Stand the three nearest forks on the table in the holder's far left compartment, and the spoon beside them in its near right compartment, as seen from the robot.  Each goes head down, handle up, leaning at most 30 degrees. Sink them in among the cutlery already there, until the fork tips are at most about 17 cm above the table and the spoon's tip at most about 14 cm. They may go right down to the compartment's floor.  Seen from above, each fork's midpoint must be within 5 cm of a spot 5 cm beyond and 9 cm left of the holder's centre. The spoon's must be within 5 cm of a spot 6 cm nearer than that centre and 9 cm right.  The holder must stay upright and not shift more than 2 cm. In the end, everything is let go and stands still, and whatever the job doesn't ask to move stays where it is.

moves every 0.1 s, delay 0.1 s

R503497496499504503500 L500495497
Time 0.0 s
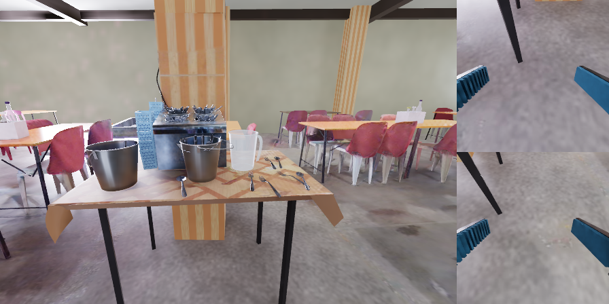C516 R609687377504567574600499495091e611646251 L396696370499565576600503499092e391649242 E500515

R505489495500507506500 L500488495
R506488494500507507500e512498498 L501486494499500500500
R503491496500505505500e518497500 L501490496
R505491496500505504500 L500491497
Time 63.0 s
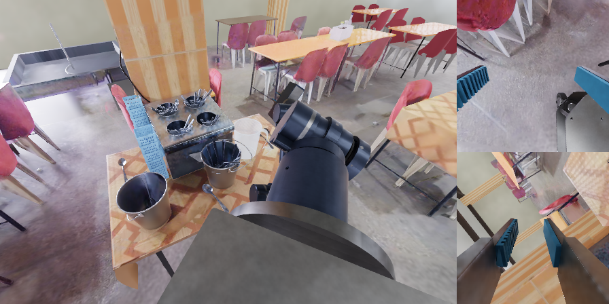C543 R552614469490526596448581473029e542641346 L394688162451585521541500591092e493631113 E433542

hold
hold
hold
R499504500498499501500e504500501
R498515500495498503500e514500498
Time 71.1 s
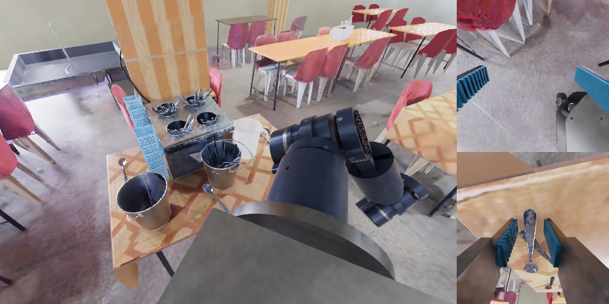C543 R599693422490593536404500472029e608607327 L394688162451585521541500591092e493631113 E434542

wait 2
R500500501
R499500502
R499500502
hold
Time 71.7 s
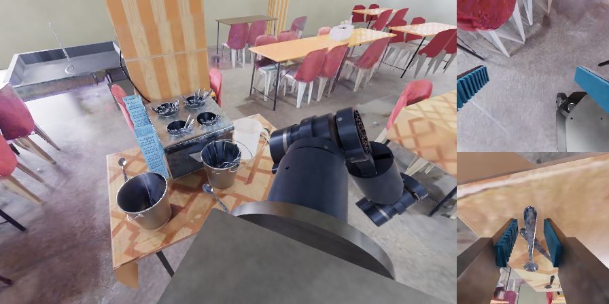C543 R599693423490593536404500472029e608607327 L394688162451585521541500591092e493631113 E434542

R500500502
R500501502
R499501502
R499500502
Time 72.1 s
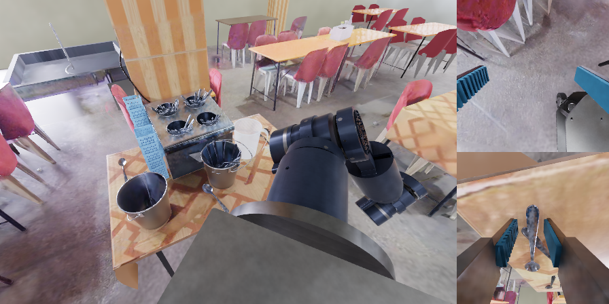C543 R600693423490593536404501472029e608607327 L394688162451585521541500591092e493631113 E434542

hold
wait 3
R499501501
R499502501
R499501501
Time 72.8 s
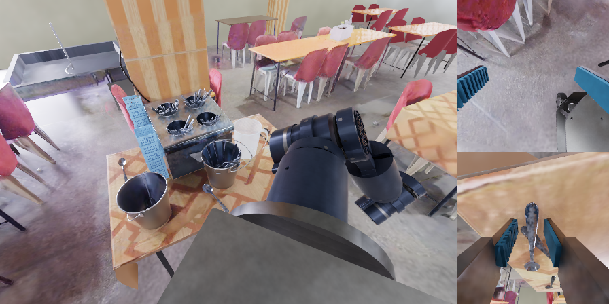C543 R599693424490593536404501472029e607607328 L394688162451585521541500591092e493631113 E434542

R499501502
R499501502
hold
hold
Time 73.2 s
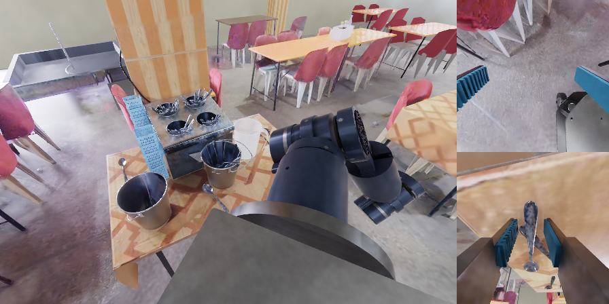C543 R599693424490593536404500472029e607607329 L394688162451585521541500591092e493631113 E434542

hold
hold
R500501500500500500494
R500501500500500500494
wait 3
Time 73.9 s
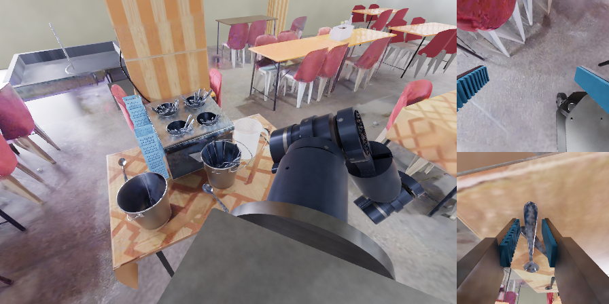C543 R599693424490593536404500472024e607607329 L394688162451585521541500591092e493631113 E434542

hold
R500500500500500500493
R500500500500500500493
hold
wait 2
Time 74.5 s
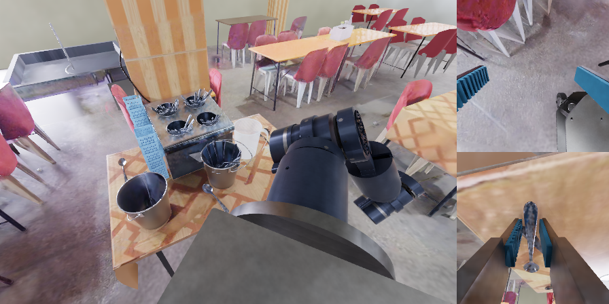C543 R599693424490593536404500472019e607607329 L394688162451585521541500591092e493631113 E434542

hold
R500500500500500500493
R500500500500500500493
hold
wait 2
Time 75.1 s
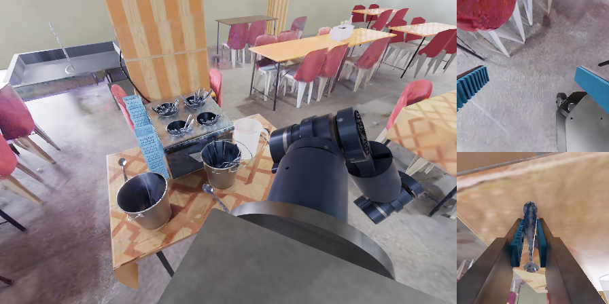C543 R599693424490593536404500472013e607607329 L394688162451585521541500591092e493631113 E434542

hold
R500500500500500500495
R500500500500500500495
hold
R500501500500500500504
hold
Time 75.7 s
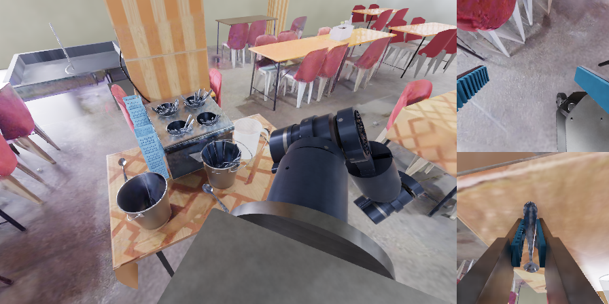C543 R599693424490593536404500472012e607607329 L394688162451585521541500591092e493631113 E434542

hold
R500500500
R500499498
R501499497
R501499498
R500500498
R500500498
R501500497
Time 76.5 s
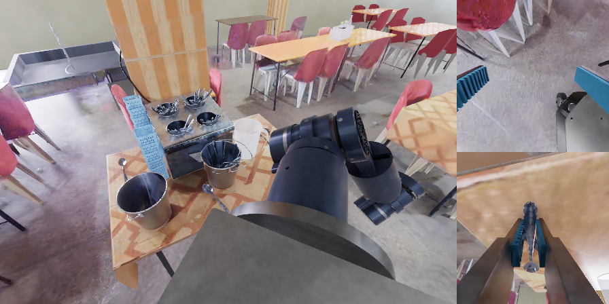C543 R598693424489593536404500471012e607607328 L394688162451585521541500591092e493631113 E434542

R501500497
R501500498
R501500498
R501500498
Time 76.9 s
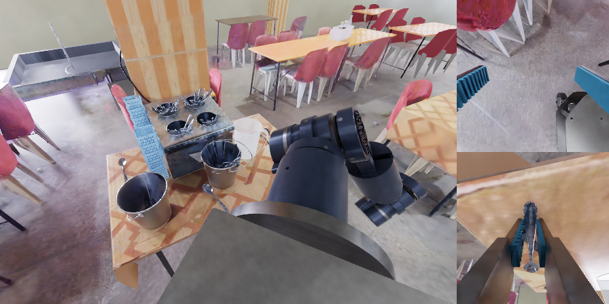C543 R599693423489593536404500472012e607607327 L394688162451585521541500591092e493631113 E434542

R501500498
R501500498
R500500498
R501500497
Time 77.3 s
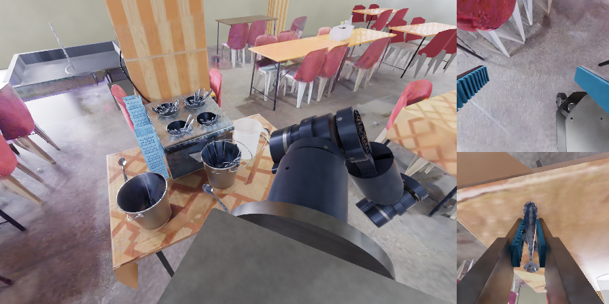C543 R599693422489593536404500472012e608607326 L394688162451585521541500591092e493631113 E434542

R501501497
R501501498
Re503495500
Re503495500
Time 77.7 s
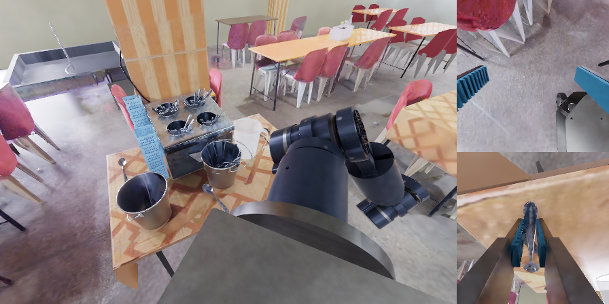C543 R599693421490593536404500472012e608607325 L394688162451585521541500591092e493631113 E434542

hold
hold
hold
R500500500500500500516
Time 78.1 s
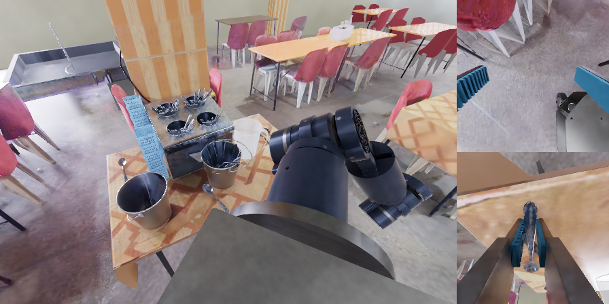C543 R600693421490593536404500472012e608606325 L394688162451585521541500591092e493631113 E434542

R500500500500500500516
R500500500500500500506
hold
hold
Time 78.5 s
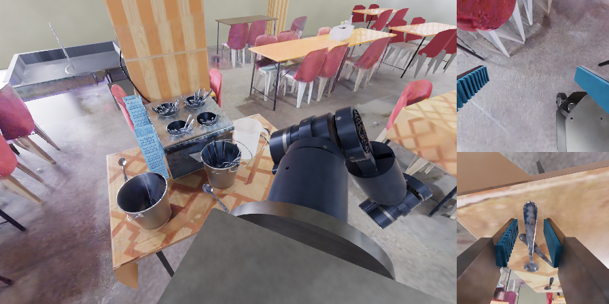C543 R600693421490593536404500472029e608606325 L394688162451585521541500591092e493631113 E434542

hold
R500500501
R499500502
R499500502
R499500502
R499501502
R499501502
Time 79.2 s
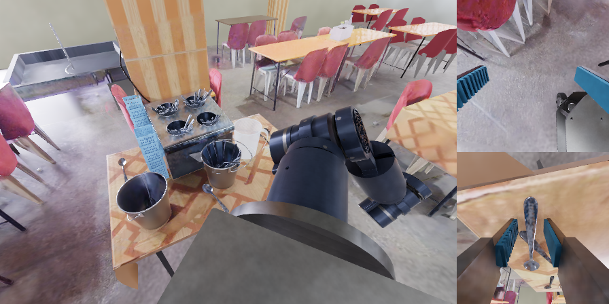C543 R600693422490593536404500472029e608606326 L394688162451585521541500591092e493631113 E433542

R500500502
R500500503
R499500503
R499500503
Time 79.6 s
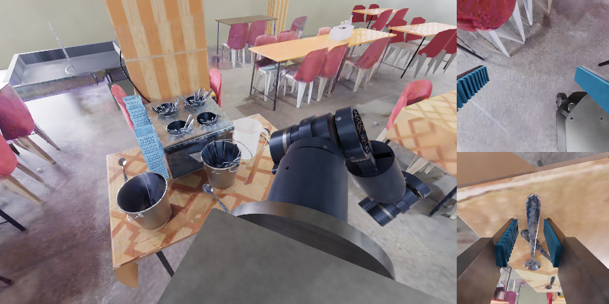C543 R600693423490593536404501472029e608606327 L394688162451585521541500591092e493631113 E433542

hold
hold
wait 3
R499501500
R498502501
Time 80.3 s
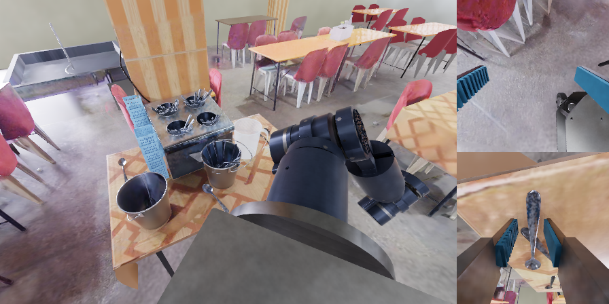C543 R600693423490593536404501472029e608606328 L394688162451585521541500591092e493631113 E433542

R498502501
R498502501
hold
hold
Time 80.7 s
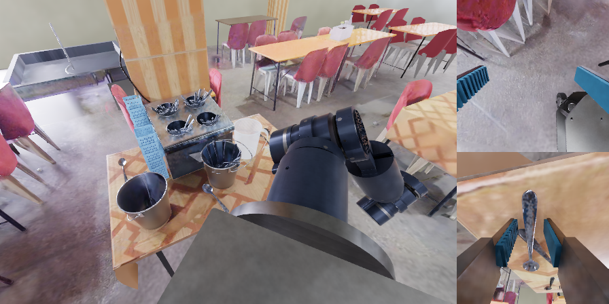C543 R599694423490593536404500472029e608606328 L394688162451585521541500591092e493631113 E433542

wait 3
R500500500500500500494
R500500500500500500494
R500500500500500500491
R500500500500500500492
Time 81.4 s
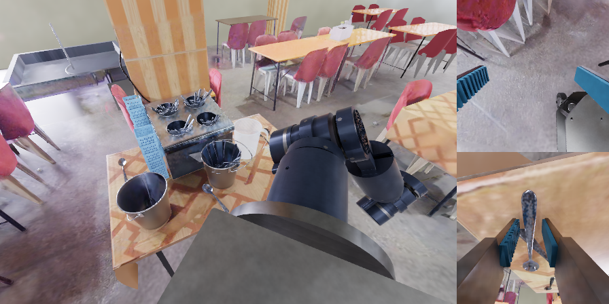C543 R599694423490593536404500472022e608606328 L394688162451585521541500591092e493631113 E433542

R500500500500500500491
R500500500500500500493
hold
hold
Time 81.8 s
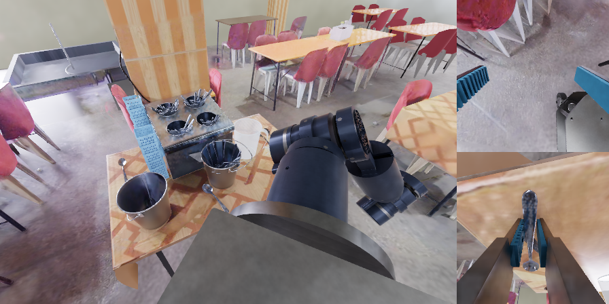C543 R599694423490593536404500472013e608606328 L394688162451585521541500591092e493631113 E433542

hold
hold
R500500500500500500495
R500500500500500500495
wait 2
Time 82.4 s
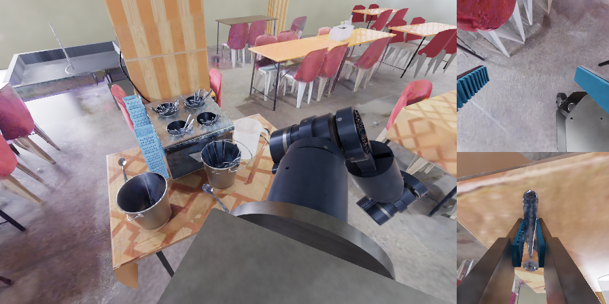C543 R599694423490593536404500472011e608606328 L394688162451585521541500591092e493631113 E433542

hold
R500500500500500500504
R500494499
R501488498
R501486498
R501489499
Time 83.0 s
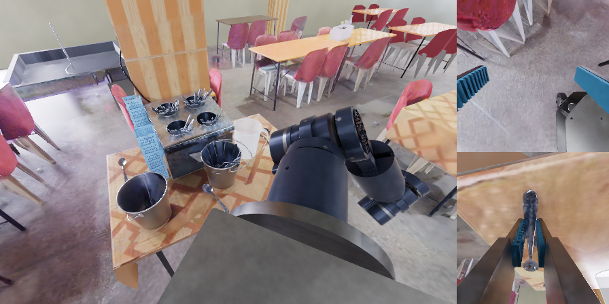C543 R598691423489593536404500471011e609605328 L394688162451585521541500591092e493631113 E433542

R501490498
R501488496
R502487495
R502487495
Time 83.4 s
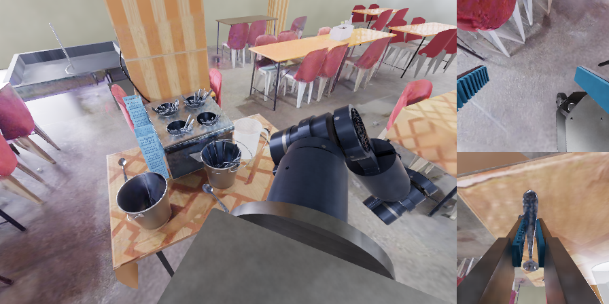C543 R598686422489593536404500471011e610603326 L394688162451585521541500591092e493631113 E433542

R502488496
R501493498
R500498499
hold
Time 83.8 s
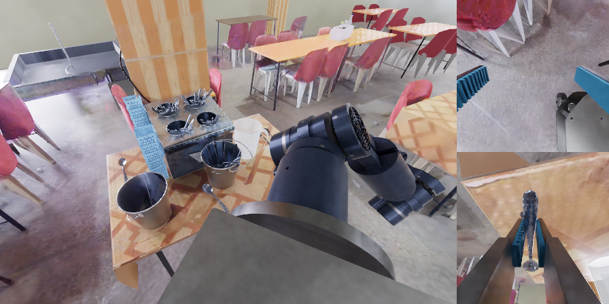C543 R599682421490593536404500471011e611601325 L394688162451585521541500591092e493631113 E433542

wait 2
R496499503501499500500e498504500
R484496511505494500500e493513499
R471490521510489500500e486525499
R458483530515486501500e477537500
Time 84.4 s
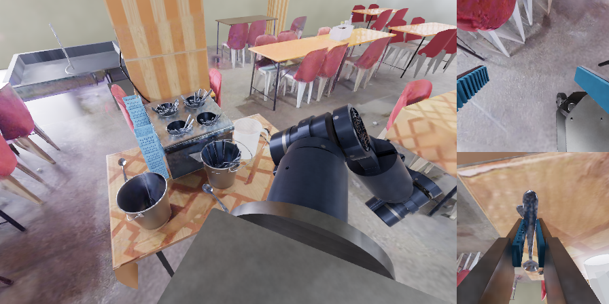C543 R595680424488591540406502466011e609604325 L394688162451585521541500591092e493631113 E433542

R452475536519484500500e468544501
R450466539522484498500e460548503
R453458539524486496500e451549506
R459452535525489495500e444547507
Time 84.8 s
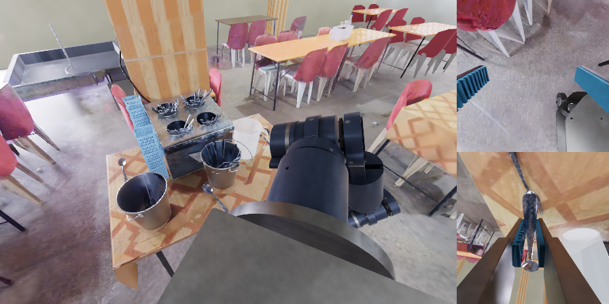C543 R575668440478577560418518447011e595622325 L394688162451585521541500591092e493631113 E433542

R468450530524492494500e440541509
R478451523522496493500e438534510
R486455517520499493500e438527510
R494463510516502494500e443520509
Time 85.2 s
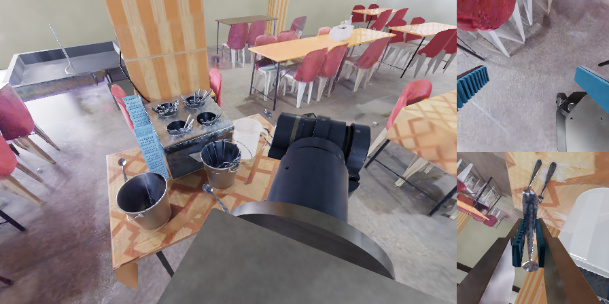C543 R563647451478555581428546449011e571638329 L394688162451585521541500591092e493631113 E433542

R498471505512503495500e452513508
R500480502509502496500e463508506
R500489501505502498500e478504504
R500496500e492501502
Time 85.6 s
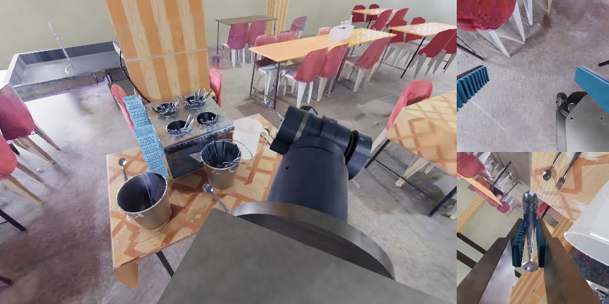C543 R563636454484542589431559459011e553643332 L394688162451585521541500591092e493631113 E433542

hold
hold
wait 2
R497498502500499499500e501500502
R488493505502495496500e501499506
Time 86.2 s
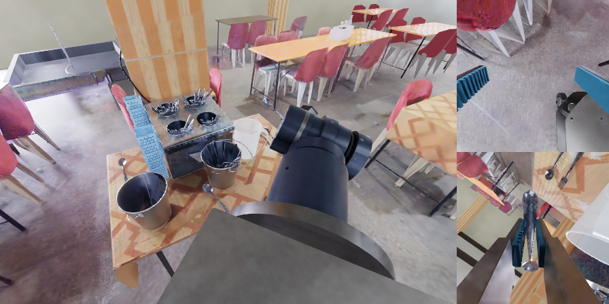C543 R562636454485542589431560460011e551644333 L394688162451585521541500591092e493631113 E433542

R476485510504491491500e499498511
R465478513506488487500e499497517
R456471515508485482500e499495521
R448466515510482478500e499494526
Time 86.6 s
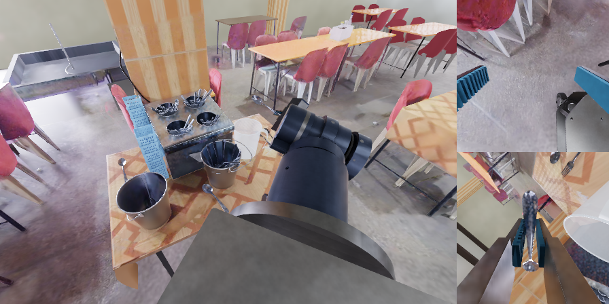C543 R550628458478539589448573455011e551643338 L394688162451585521541500591092e493631113 E433542

R442462513513480475500e498492529
R439459510515479472500e498490530
R437458506517479469500e498487533
R436458502518479466500e498485534
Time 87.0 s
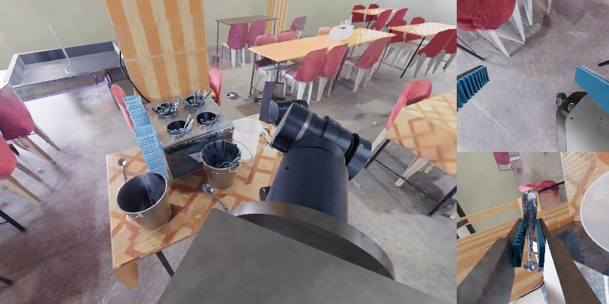C543 R525612463465533587495593463011e550639350 L394688162451585521541500591092e493631113 E433542

R438460498519479465500e498483534
R441462494521480464500e498482532
R445466491522482464500e499481529
R450471489522484464500e499480527
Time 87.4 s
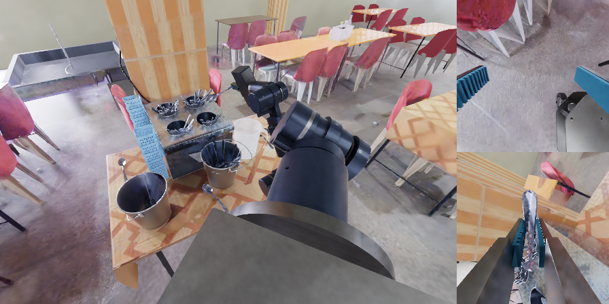C543 R498596462455530584552585498011e550632364 L394688162451585521541500591092e493631113 E433542

R456476488522485465500e499480525
R462481488520487467500e499481522
R468486488519489469500e500481520
R474489490517490472500e501483516
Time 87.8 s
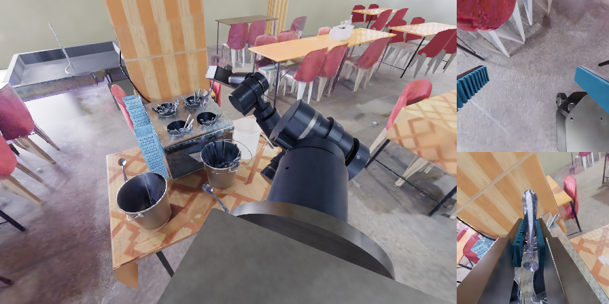C543 R480587457451529583584543534011e549624374 L394688162451585521540500591092e493631113 E433542

R480493492515492476500e500486513
R485495494512495481500e500489510
R490497495509496486500e500491508
R495498497505498492500e501495504
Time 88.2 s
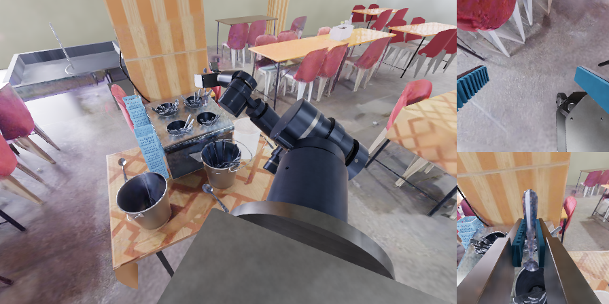C543 R471584453452529583587506549011e549618379 L394688162451585521540500591092e493631113 E433542

R498500499e500498502
hold
hold
hold
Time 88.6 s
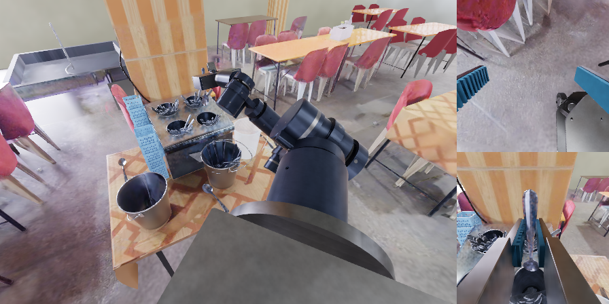C543 R470584453452528583587500550011e549617380 L394688162451585521541500591092e493631113 E433542

hold
R499506501
R499512502499500499500
R499515502498500499500
R499514502
R499514502498500499500
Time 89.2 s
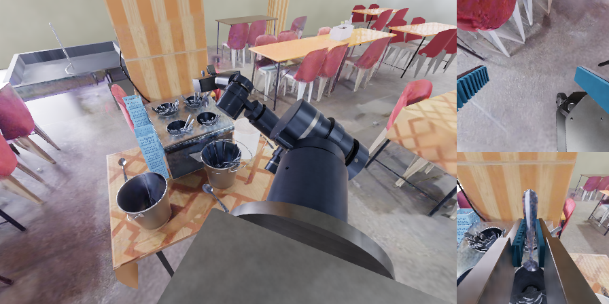C543 R470588454453529583587500549011e550618379 L394688162451585521541500591092e493631113 E433542

R499514502
R499514502498500499500
R498515502
R498514503499500499500
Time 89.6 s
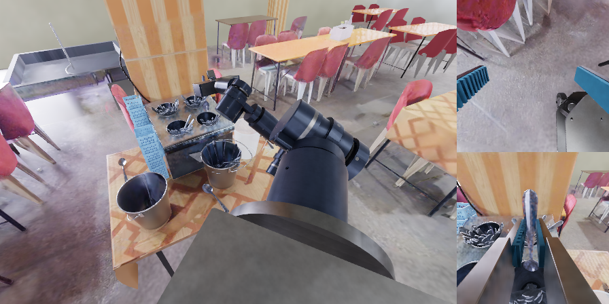C543 R469593454453532582587500549011e551620377 L394688162451585521541500591092e493631113 E433542

R499515502498500499500
R499515502
R499514502498500499500
R499514502
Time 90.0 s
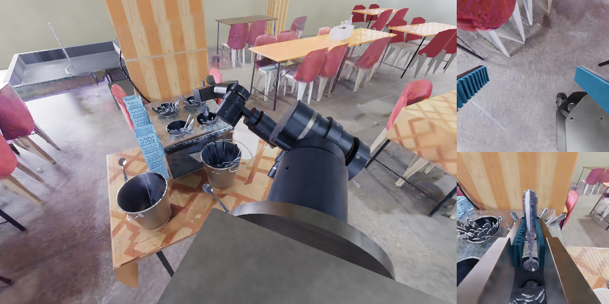C543 R469599456454535582587500549011e552621375 L394688162451585521541500591092e493631113 E433542

R499514502499500499500
R499515502498499499500
R499515502
R499514502499500499500
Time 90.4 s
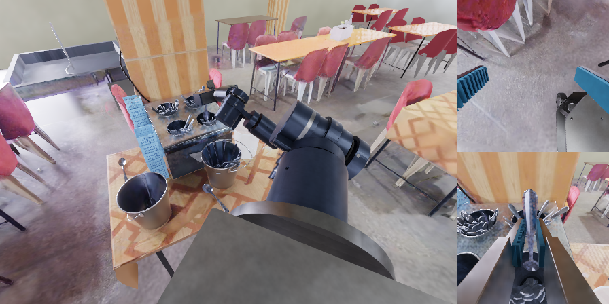C543 R468605456454537580587501550011e552623374 L394688162451585521541500591092e493631113 E433542

R499515502498500499500
R498514502
R498514502499500499500
R499508501
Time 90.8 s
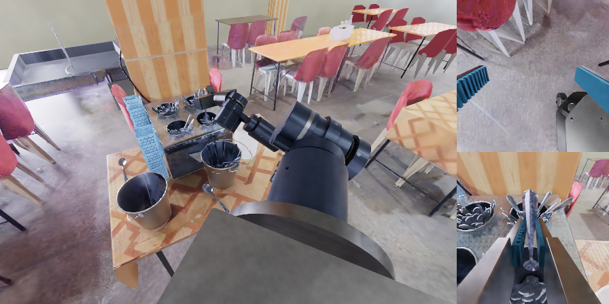C543 R468611457454539580587500550011e553624372 L394688162451585521541500591092e493631113 E433542

R500507501499500499500
R500510502
R499510502499500499500
R499509501
